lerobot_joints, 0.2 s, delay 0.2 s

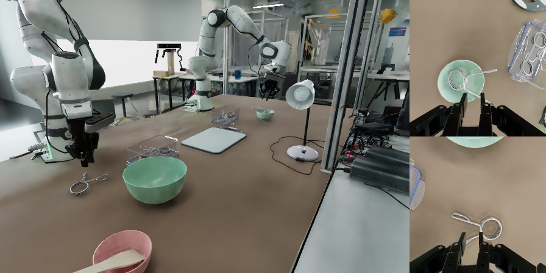R joints -12 -16 -2 -168 -2 151 -34, 321 -602 96, -1 0 -100, 39 -92 0, 26. L joints -19 14 21 -119 -10 116 72, 500 520 146, -28 -9 -96, -86 -42 29, 26. Camera 1078 -961 465, -55 76 -36, 81 58 -1
{"right_j1.pos": -12.0, "right_j2.pos": -16.0, "right_j3.pos": -1.6, "right_j4.pos": -167.9, "right_j5.pos": -1.7, "right_j6.pos": 150.9, "right_j7.pos": -34.1, "right_grip.pos": 30, "left_j1.pos": -19.3, "left_j2.pos": 13.6, "left_j3.pos": 20.5, "left_j4.pos": -119.5, "left_j5.pos": -9.8, "left_j6.pos": 115.9, "left_j7.pos": 71.7, "left_grip.pos": 29}

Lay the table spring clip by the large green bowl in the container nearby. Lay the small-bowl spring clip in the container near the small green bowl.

{"right_j1.pos": -13.9, "right_j2.pos": -9.9, "right_j3.pos": -4.7, "right_j4.pos": -169.3, "right_j5.pos": -3.2, "right_j6.pos": 159.4, "right_j7.pos": -42.1, "right_grip.pos": 30, "left_j1.pos": -15.7, "left_j2.pos": 23.7, "left_j3.pos": 19.3, "left_j4.pos": -109.9, "left_j5.pos": -13.3, "left_j6.pos": 111.3, "left_j7.pos": 83.5, "left_grip.pos": 30}
